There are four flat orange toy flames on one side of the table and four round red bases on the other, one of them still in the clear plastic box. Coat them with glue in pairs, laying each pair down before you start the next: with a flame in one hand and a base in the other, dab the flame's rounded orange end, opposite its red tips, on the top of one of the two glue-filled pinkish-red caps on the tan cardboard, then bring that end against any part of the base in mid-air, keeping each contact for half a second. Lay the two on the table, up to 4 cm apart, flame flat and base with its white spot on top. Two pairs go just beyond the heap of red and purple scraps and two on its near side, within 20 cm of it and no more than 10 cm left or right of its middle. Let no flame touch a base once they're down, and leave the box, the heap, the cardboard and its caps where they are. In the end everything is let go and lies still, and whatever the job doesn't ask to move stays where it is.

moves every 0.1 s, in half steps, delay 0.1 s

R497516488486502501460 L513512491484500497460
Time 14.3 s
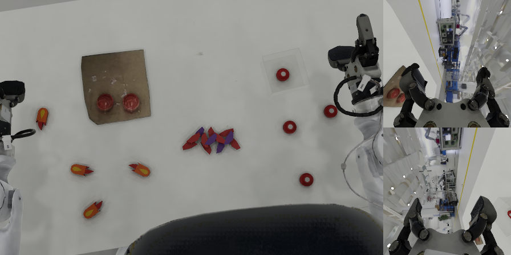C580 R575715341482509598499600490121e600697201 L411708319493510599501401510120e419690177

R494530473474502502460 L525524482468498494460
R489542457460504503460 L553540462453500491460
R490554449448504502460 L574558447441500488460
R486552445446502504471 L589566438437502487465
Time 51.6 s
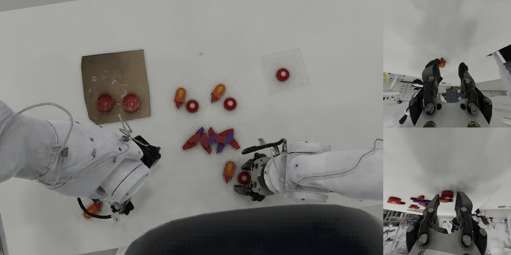C580 R529770270466594503492500400038e615664261 L452761255479595479571500430041e436627268

L474500496494508506500
L490500499
hold
hold
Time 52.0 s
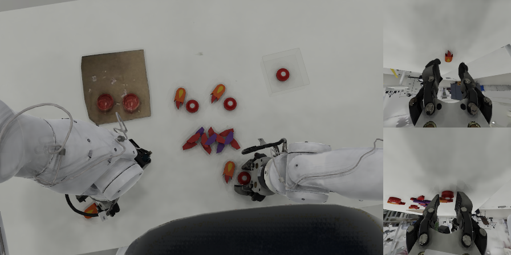C580 R529770270466594502492500400038e615663261 L449761255476594477569500427041e436628269

hold
R502482504 L498508498500502500500
R501464508 L494516496500504500500
R515452547500508498500 L494522494500504500500
R528452584500512494500 L494522494500506500500
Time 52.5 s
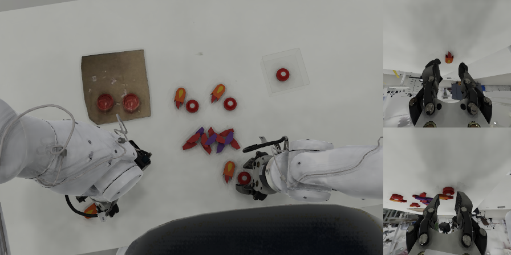C580 R530765272467595502491499400038e616661261 L448763254475594477567500426041e437630269

R540462615501520488500 L494522494500506500500
R543476621499524484500 L492520493500506500500
R543482623499526482500e483500517 L494520494
R541482623497526482500e475506518 L494522494500504500500
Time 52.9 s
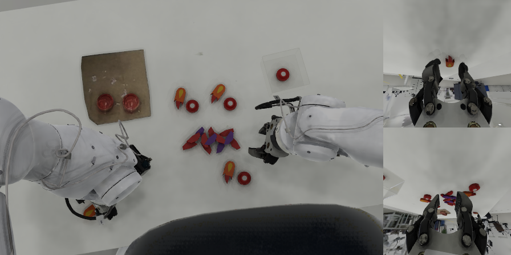C580 R541760298481598504474499403038e614657265 L447768253474594479564500423041e438633269

R540484619495526484500 L494520494
R540486619495526484500 L496516494
R540484619495526484500 L498510498500500500460
R538484615495526484500 L500504500500500500460
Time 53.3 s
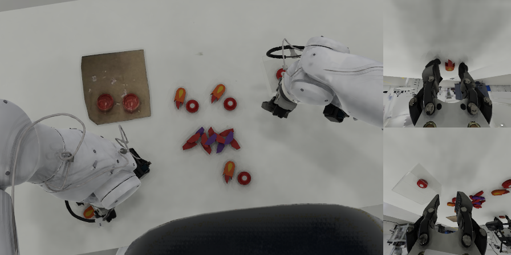C580 R549758318493600502459499409038e607658270 L446770252474594479563500423028e438635269

R528486586497522488500e448520520 L500502500500500500472
R518490561497516492500e459524511 L500502500500500500479
R506500525496510498500 L500500500500500500479
R499500508 L500500500500500500479
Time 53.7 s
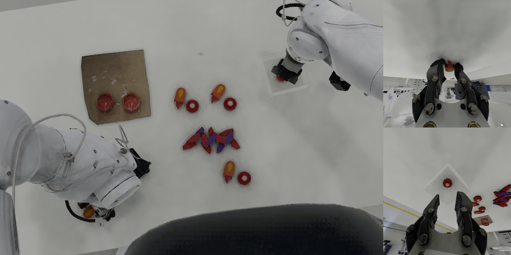C580 R553756331500600500450500414038e599660273 L446771252474594479563500423021e438636269

hold
hold
R498516498 L502482502
R498532496 L502464506
R500546496 L511454547504480496490
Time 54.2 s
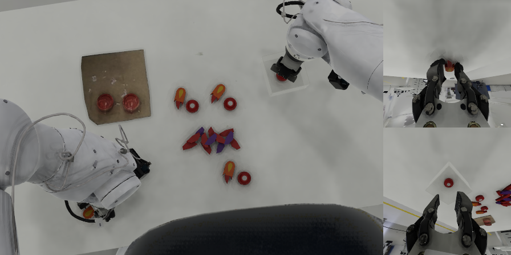C580 R553759331499600500449500414038e596662273 L446766253475594478565500424021e436632268

R500552496 L520452586509462491490
R502550496e474534492 L526466618517440489490
R502546496e475534490 L527480624521424487490
R498534496 L527490626525418490490e439520480
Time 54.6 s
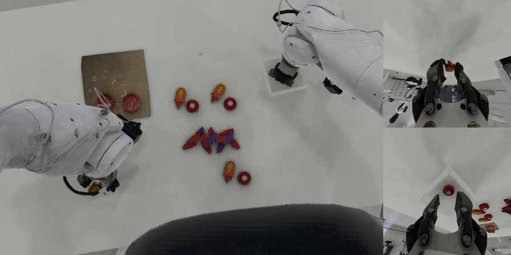C580 R553768331500600500449500414038e593666273 L451761272489597480589500454021e429629267

R498522498 L527492622525418492490e449532480
R498510500500498500462 L532492619525418494490
R500504500500498500462 L529492620524420498490
R500502500500500500474 L527494620524420502490
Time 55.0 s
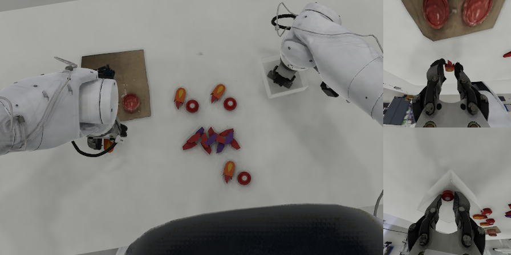C580 R553770331500600500449500414028e591668272 L456760296499600494599501512021e423635264

R502502500500500500474 L527494620524420504490
R500482498500500500474 L527508596518436505490
R500462498 L525520576512450505490
R498430502 L515526537506474502490
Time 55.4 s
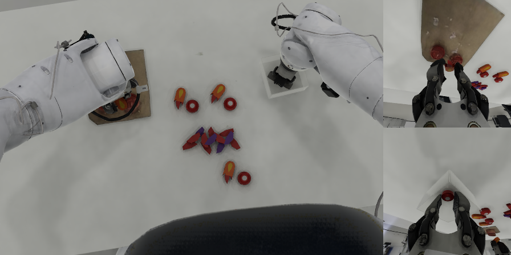C580 R553768330500600499449499414028e593667272 L460761317494600506582501557021e427644264

R494410500 L507526513502492498490
R470432474 L502516500
R448460446e525504486 L502508500
R435486423502486506490e524516480 L502504496e512490507
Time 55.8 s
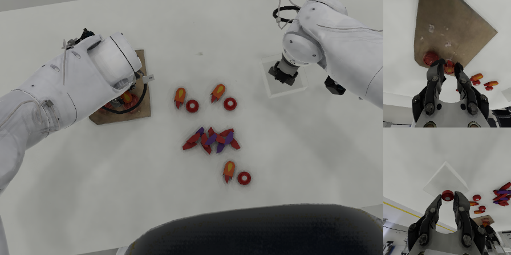C580 R548755325501600500448500414028e600663271 L460764319494600507580500560021e431648264

R435498421503476510490 L502504496e512488507
R439502421505464514490 L500502496
R437504421507454519490 L500504496
R440504419505450520490 L500504496
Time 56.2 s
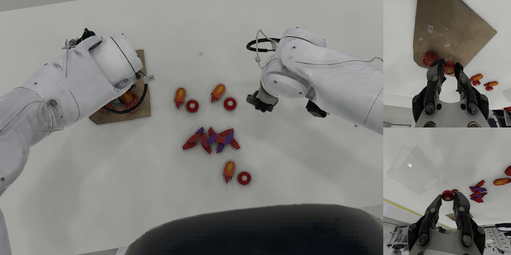C580 R535754310490599503471500404028e604665268 L461764319494600508581500559021e432647265

R440504417503450520490 L500504496
R441504422501452520490 L503486490e499472508
R442506420499452520490 L505468484e491456507
R442504420499452520490 L522464449494484496490
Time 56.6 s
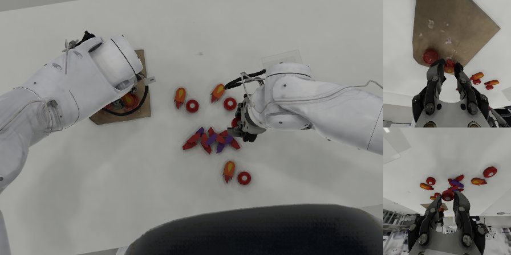C580 R522755295474597498506500400028e606667265 L462762316495600507580500559021e429646264

R440504419496450522490e491522491 L540470413489462489490
R437504421492450522490e482524495 L563488380480440474490
R439502423493452520490 L567498372476426466490
R456502445493462516490 L563506370479420462490e421528448
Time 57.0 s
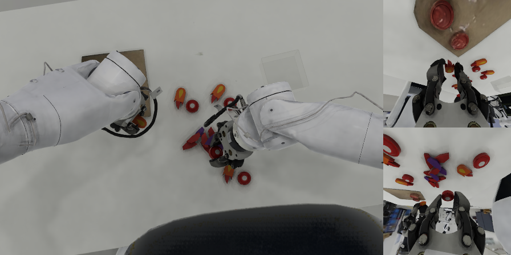C580 R509755279463592484541500409028e604670265 L472759296509599496550499587021e417646259

R471504460493470512490 L565506370483418461490e419532434
R489504483498486504490 L567504378489420461490
R496502494 L574500385493420459490
Re499482514 L565492426496434466490
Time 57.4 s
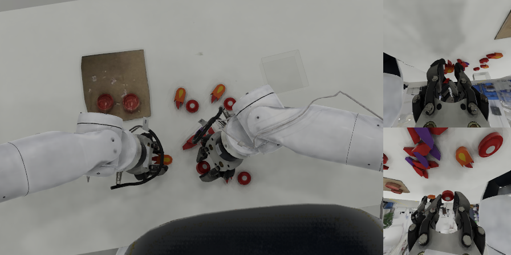C580 R506756275462589476552500415028e601671266 L486759275539592506492497600021e404654246

Re497480516 L551490462498448474490
L527494492499472488490
L509502487496492498490e499512488
L498502496e498506494
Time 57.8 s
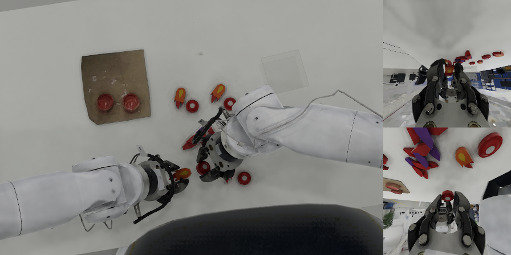C580 R506756274462589476552500415028e601669267 L493757271547587515471499596021e399659239

L498502494
L498502496
L498502496
L498502496
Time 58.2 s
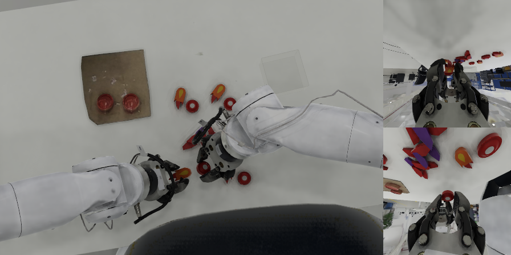C580 R506756274462589476552500415028e601669267 L493758270547587515470500595021e399660238

hold
hold
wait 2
L508498503
L518496507
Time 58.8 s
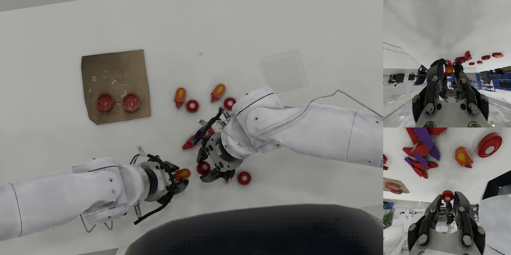C580 R506756274462589476552500415028e601669268 L494758270547587514470500595021e400660239

L521494510
L519492513
Re497486510 L511494509
Re497482512 L506496506
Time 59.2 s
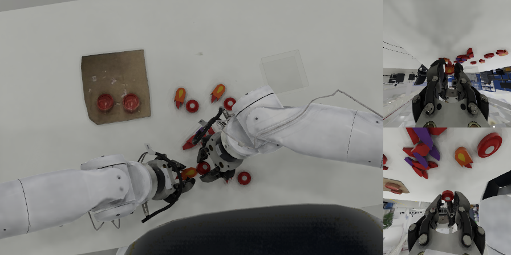C580 R506756274462589476552500414028e600668268 L496757271546588514470500595021e402660240

L506496506
L506496506
L506496506
L506494504
L506496504
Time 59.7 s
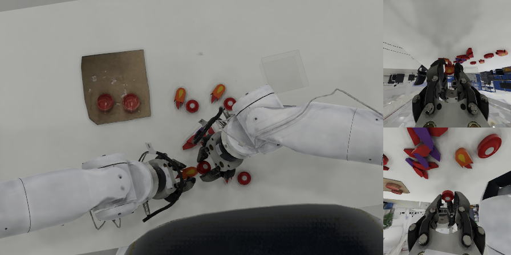C580 R506756275462590477552500415028e600667269 L496757271546588514470500595021e402661241

Re497484512 L504496504
R510500501e505480508 L494506500498482506490
R524500504 L482514493495462516490
R534502502 L497536482484440523490
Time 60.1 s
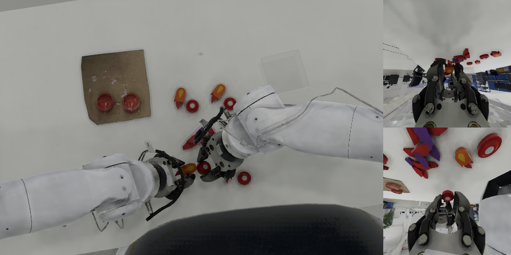C580 R507755274461589476552500415028e601665270 L495757273539590520457498590021e405664241

R540504503 L514554477476424528490
R536506495505516492490 L519554481476436522490e576576497
R535506492507530486490 L511552485479452517490e561562486
R533506480506546478490 L497542490487472509490
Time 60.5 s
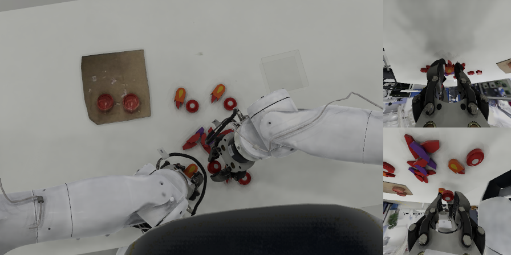C580 R514756274464592486537500407028e606665267 L498767271514597519420500560021e415674241

R533506480508560471490 L497528490494492504490
R530504474504564468490 L491516491498498502514
R524502472500564470490 L492510493498500502512
R522502472496562470490 L493506491498500502510
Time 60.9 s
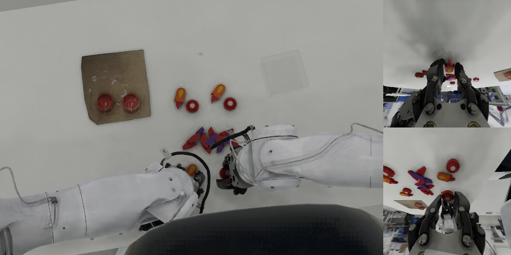C580 R520757271481598501496500400028e606668265 L498769271514597519419500558030e418677240

R520504471494562471490 L493506491
R520504475494550477490 L490488493
R520504475493538481490 L486470493
R493510489497522490490 L456446505500502502528e451476486
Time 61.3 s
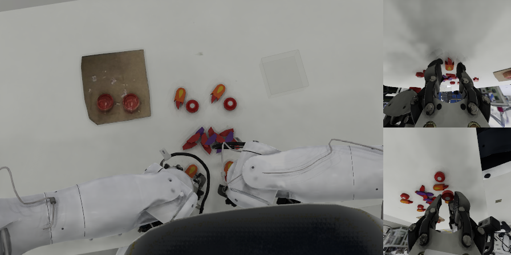C580 R524758265498600500459500409028e600673265 L497767270513598518419500558031e415675239

R460516499498506496490 L425432511500500500528e426462475
R427532507 L401438515500498500518
R405546509 L395444515
R429548505e421518508 L391450516
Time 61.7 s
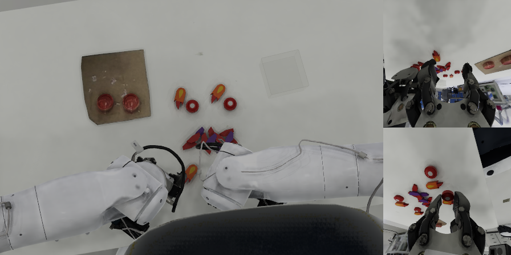C580 R508765265499600499457499410028e588677266 L478753273514597518419501559059e400666233

R468544504e454508505 L392452518
R500534506 L417464514e451462452
R504522504 L439476510e469476462
R506512502500500498514 L470492498
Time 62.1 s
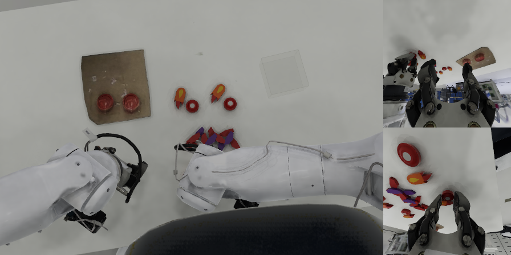C580 R505770265499600499457499410028e581680266 L463746276513597519419500558059e391658226

R506506502500500498513 L486500495
R506504502502500500511 L498502494
R506504502 L496502494
R510502503 L496504494
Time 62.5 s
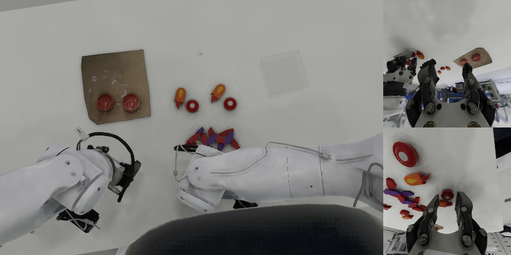C580 R505770265499600500457499410039e581680266 L463746276513597519419500558059e390657225

R508502505 L496504496
R506502504 L496504496
R504500504 L496502496
R504500504 L498502496
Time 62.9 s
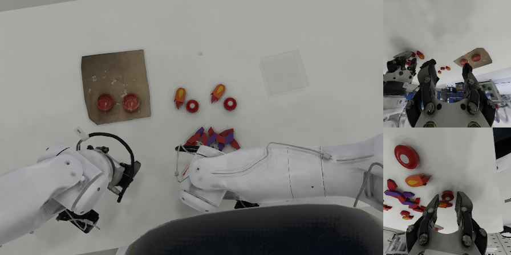C580 R506770265499600500457500410039e581680266 L462746276513597518419500558059e390657225

R502500502
hold
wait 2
R500482500
R502462500
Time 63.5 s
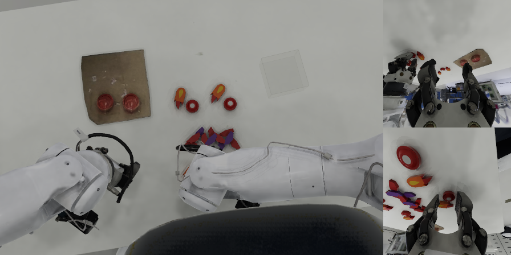C580 R506770265500600500457500410039e583679267 L462746276513598518419500558059e390657225

R529440514500500500521
R556426526500500500521
R583438540500500500513
R593454545e592440503
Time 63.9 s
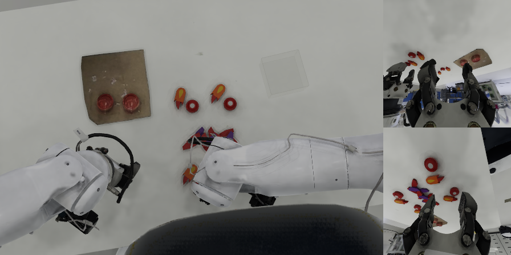C580 R516757269500600500457500410059e593672268 L462746276513598518419500558059e390657225

R605468548e595440491
R607472548
R607476544
R605474544
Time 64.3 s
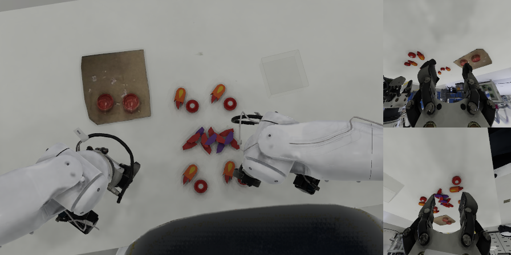C580 R538752278500600499458500409059e611661265 L462746276513598518419500558059e390657225

R605472546
R605472546
R583478538
R562484529
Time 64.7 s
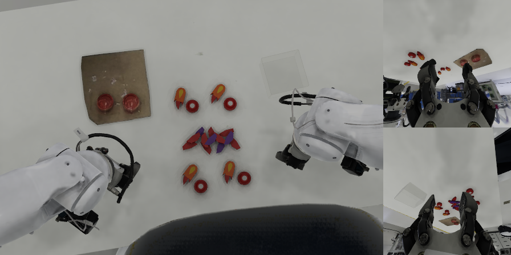C580 R559747287500600500458500409059e624653257 L462746276513598518419500558059e390657225

R529492516
R510496507
hold
hold
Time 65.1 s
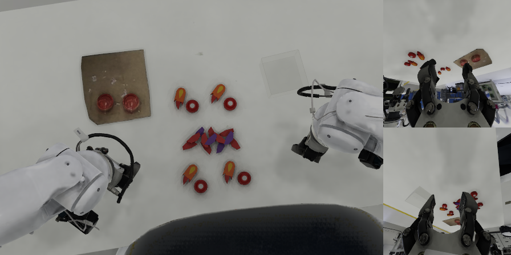C580 R562747288500600500457500410059e626651255 L462746276513598518419500558059e390657225

hold
hold
hold
hold
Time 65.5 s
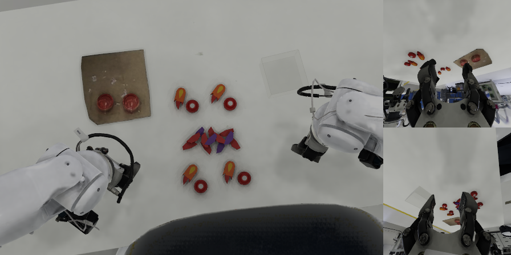C580 R561746288500600500457500410059e626651255 L462746276513598518419500558059e390657225

hold
hold
hold
hold
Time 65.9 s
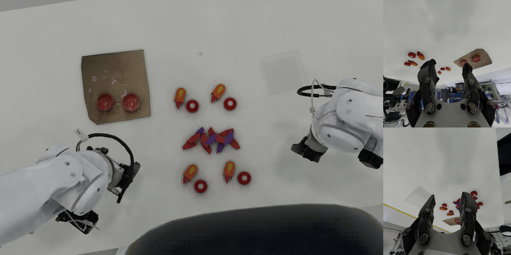C580 R561746288500600500457500410059e626651255 L462746276513598518419500558059e390657225

hold
hold
hold
hold
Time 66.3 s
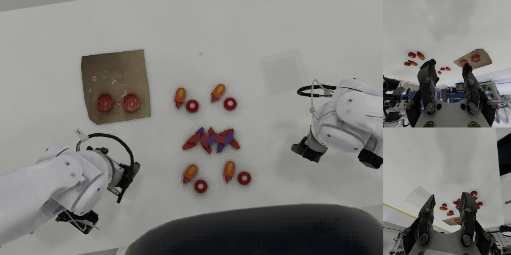C580 R561746288500600500457500410059e626651255 L462746276513598518419500558059e390657225

done
